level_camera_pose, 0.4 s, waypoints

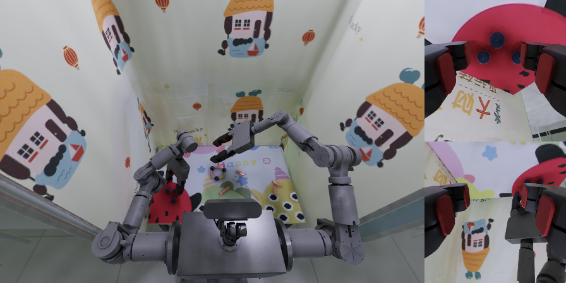R 16 878 661, -67 74 9, -13 1 -99, 106. L -262 1093 523, -24 95 -19, 57 -1 -82, 104. Camera 1162, 0 76 65, 100 0 0
R504720415433574509487501401106 L435773381476595481557499418104

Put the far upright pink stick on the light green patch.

R504720415434574509487500401106 L435761381476595481557499418106
